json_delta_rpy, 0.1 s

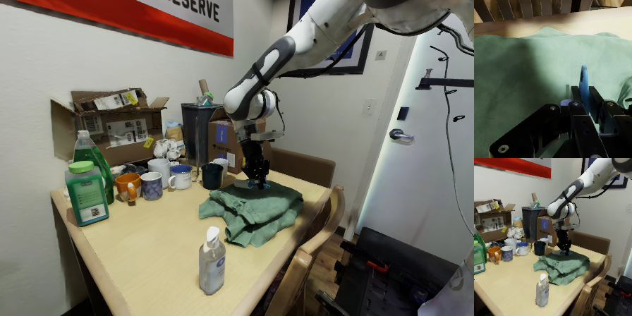R 501 -113 118, -48 7 -87, 11 99 2, 10. Camera 189 407 424, 61 -72 -33, -75 -66 5

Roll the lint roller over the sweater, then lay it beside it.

{"arm": {"position": {"x": -0.7, "y": -0.1, "z": 0.2}, "grip": 0.00}}
